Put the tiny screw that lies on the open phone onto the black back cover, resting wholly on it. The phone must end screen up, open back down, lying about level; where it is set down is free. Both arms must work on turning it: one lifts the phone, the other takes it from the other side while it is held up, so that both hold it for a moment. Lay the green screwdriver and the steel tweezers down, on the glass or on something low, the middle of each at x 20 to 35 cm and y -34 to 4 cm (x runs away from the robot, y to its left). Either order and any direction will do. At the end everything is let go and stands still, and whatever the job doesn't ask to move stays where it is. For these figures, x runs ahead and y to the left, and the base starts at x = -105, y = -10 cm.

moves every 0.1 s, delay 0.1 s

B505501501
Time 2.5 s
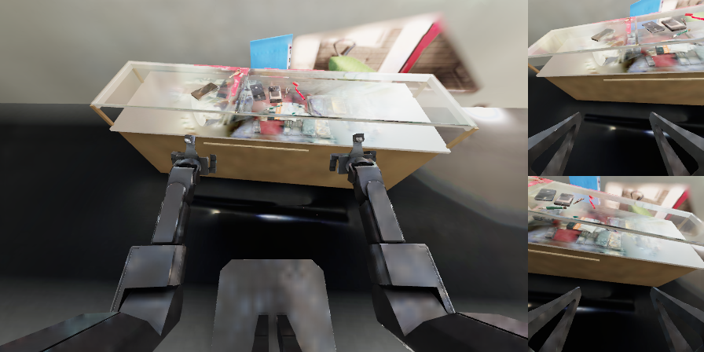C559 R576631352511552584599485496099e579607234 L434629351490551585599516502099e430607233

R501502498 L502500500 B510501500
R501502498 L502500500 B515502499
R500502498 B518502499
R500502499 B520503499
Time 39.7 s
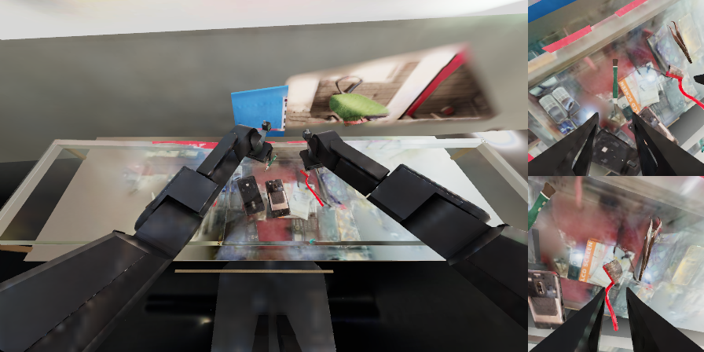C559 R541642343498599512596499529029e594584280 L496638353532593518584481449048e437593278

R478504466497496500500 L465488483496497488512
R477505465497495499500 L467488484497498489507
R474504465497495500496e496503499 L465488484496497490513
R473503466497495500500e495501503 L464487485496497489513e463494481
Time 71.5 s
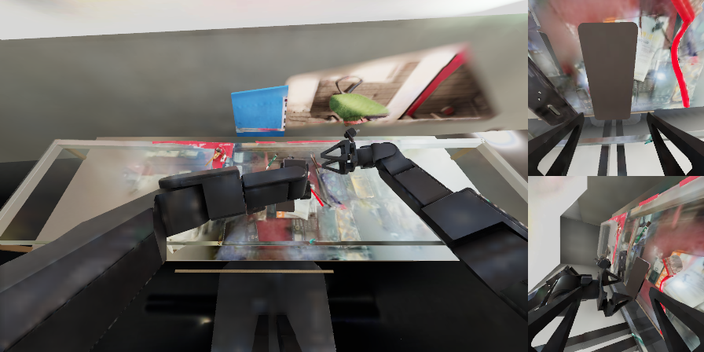C559 R546619337405531510533592521095e614582261 L519644314501600498600499493091e454580294

L497487510e498485512
L496487510e497484513
L496486512503500501500
L498490510
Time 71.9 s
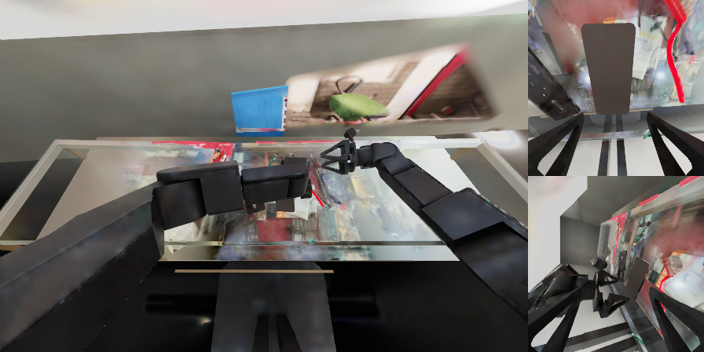C559 R546619337405531510533592521095e614582261 L519641314501600497600499493091e453578296

L498494508
L498495508
L498495508
L498495508
L498495508
L498496507
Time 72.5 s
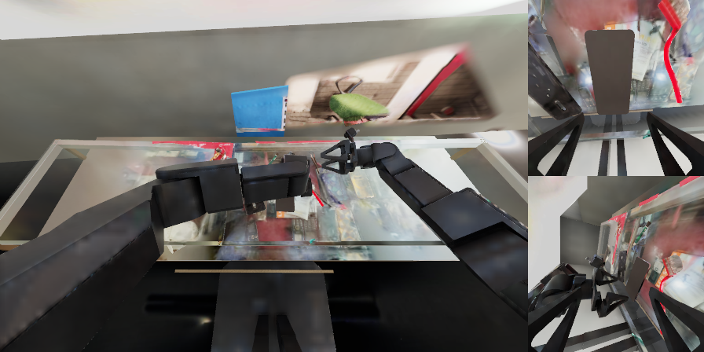C559 R546619337405531510533592521095e614582261 L519640315501600499600499493091e453577297

L498498504
L498499501
hold
hold
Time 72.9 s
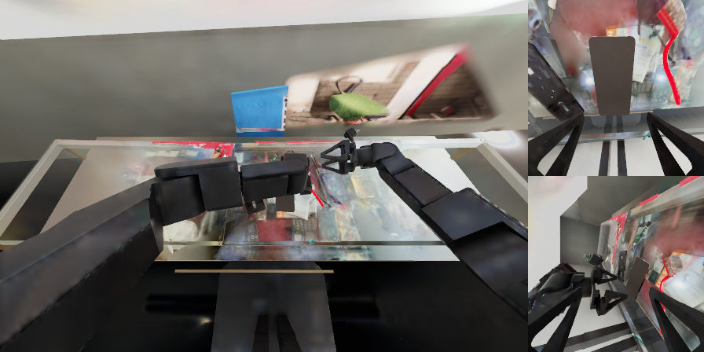C559 R546619337405531510533592521095e614582261 L518639316500600500600500493091e453576298

hold
hold
hold
hold
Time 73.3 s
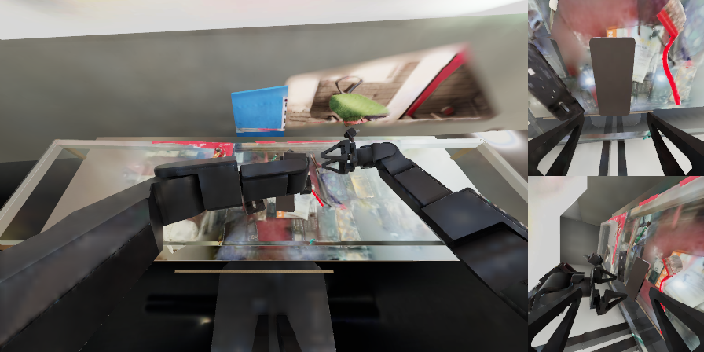C559 R546619337405531510533592521095e614582261 L518639317500600500600500493091e453576298

hold
hold
hold
hold
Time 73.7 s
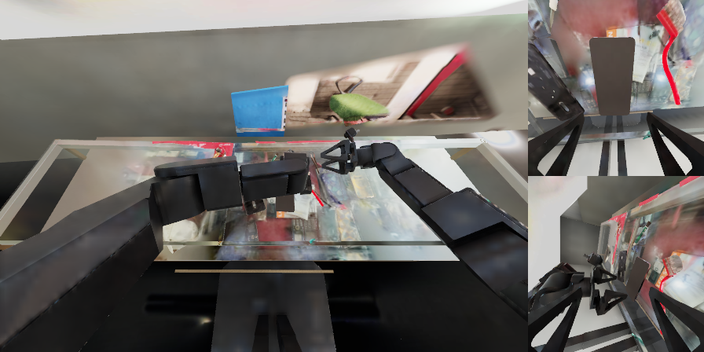C559 R546619337405531510533592521095e614582261 L518639317500600500600500493091e453576298

hold
hold
hold
hold
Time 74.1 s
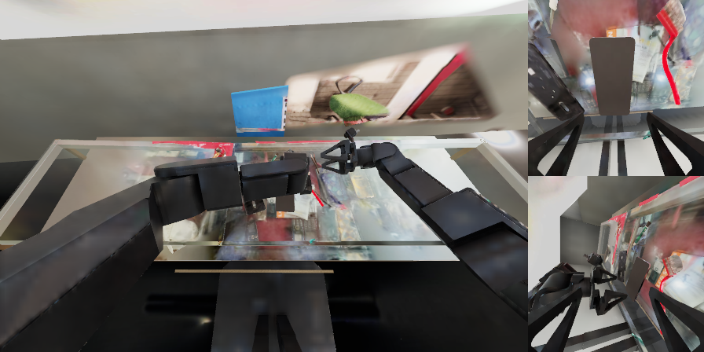C559 R546619337405531510533592521095e614582261 L518639317500600500600500493091e453576298

done
